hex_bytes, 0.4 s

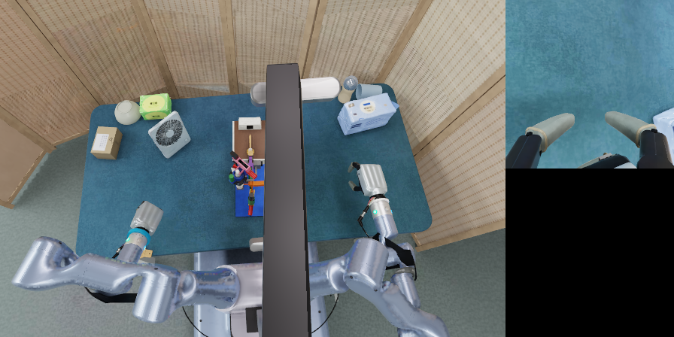R 340 1067 398, -36 87 33, -2 -36 93, 29, tips 3 73 131, 5 125 138, -7 87 84, -25 86 81, -44 91 80. L -369 1129 244, -31 95 -1, 34 12 93, 56, tips -1 56 138, 0 133 146, 11 83 87, 29 84 82, 48 90 80. Camera 1253, 0 93 37, 100 1 0

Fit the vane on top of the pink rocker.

800800800800800800B518008008008008008008008008008008008008008008007605447E27E6A676F05818007F3801800800800800800800800800800800800800
